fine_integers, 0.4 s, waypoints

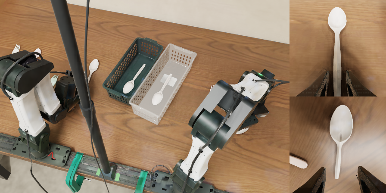R 253 -380 74, 0 1 -100, -80 -59 0, 43. L 296 212 16, 84 1 -54, 1 -100 0, 25. Camera -278 -197 977, 52 14 -84, 26 -97 0
25271,-38044,7394,-27983,14120,134,4273,29641,21166,1639,-27590,-173,-14993,2543

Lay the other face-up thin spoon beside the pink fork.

25357,-38011,6973,-27926,14225,121,4160,29215,22519,6329,-28165,-317,-13786,2644
